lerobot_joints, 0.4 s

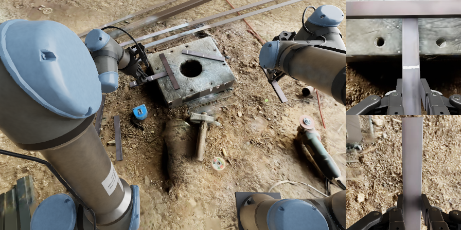R joints -88 -106 -113 -52 90 -15, 525 -411 145, -1 0 -100, 29 -96 -1, 25. L joints -81 -113 -120 -30 66 74, 556 143 89, 16 -39 -91, -92 -38 0, 25. Camera 56 11 831, 40 0 -92, 2 -100 1
{"right_j1.pos": -87.8, "right_j2.pos": -105.8, "right_j3.pos": -112.6, "right_j4.pos": -51.9, "right_j5.pos": 90.4, "right_j6.pos": -15.2, "right_grip.pos": 29, "left_j1.pos": -81.3, "left_j2.pos": -113.5, "left_j3.pos": -120.4, "left_j4.pos": -29.7, "left_j5.pos": 65.8, "left_j6.pos": 73.9, "left_grip.pos": 28}

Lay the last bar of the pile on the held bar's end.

{"right_j1.pos": -84.5, "right_j2.pos": -102.7, "right_j3.pos": -109.8, "right_j4.pos": -57.8, "right_j5.pos": 90.4, "right_j6.pos": -17.4, "right_grip.pos": 0, "left_j1.pos": -81.3, "left_j2.pos": -113.5, "left_j3.pos": -120.4, "left_j4.pos": -29.7, "left_j5.pos": 65.8, "left_j6.pos": 73.9, "left_grip.pos": 0}
